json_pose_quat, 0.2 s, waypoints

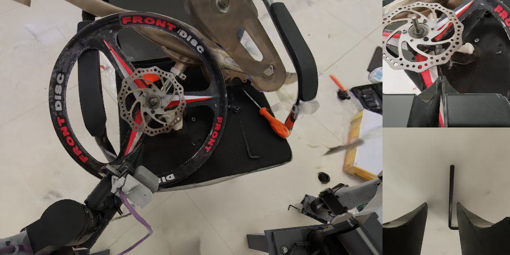R 102 -556 15, -13 -20 -97, -84 54 0, 38. L 228 77 587, 81 -58 -5, -52 -68 -52, 2. Camera 57 3 1044, 42 -8 -90, -9 -99 5
{"right": {"position": [0.102, -0.556, 0.015], "rotation": [0.105, 0.477, -0.871, 0.058], "gripper": 0.038}, "left": {"position": [0.228, 0.077, 0.587], "rotation": [0.026, 0.606, -0.398, 0.688], "gripper": 0.002}}

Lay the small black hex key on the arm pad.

{"right": {"position": [0.099, -0.549, 0.014], "rotation": [0.105, 0.477, -0.871, 0.052], "gripper": 0.000}}
